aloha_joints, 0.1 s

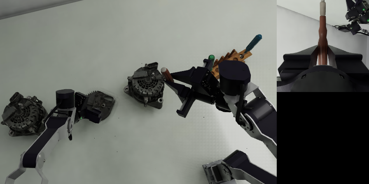R joints 18 57 61 -31 -22 -15, 282 -128 354, 66 62 -43, -70 71 -5, 17. L joints -18 104 51 -5 12 18, 371 133 49, 42 -36 -83, 64 77 -1, 73. Camera 55 22 967, 33 -9 -94, -27 -96 0
[-0.312, 1.820, 0.884, -0.081, 0.216, 0.322, 0.83, 0.310, 0.997, 1.057, -0.541, -0.390, -0.257, 0.20]

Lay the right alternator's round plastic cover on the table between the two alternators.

[-0.301, 1.716, 0.930, -0.193, 0.218, 0.314, 0.84, 0.442, 1.097, 1.132, -0.604, -0.311, -0.271, 0.00]
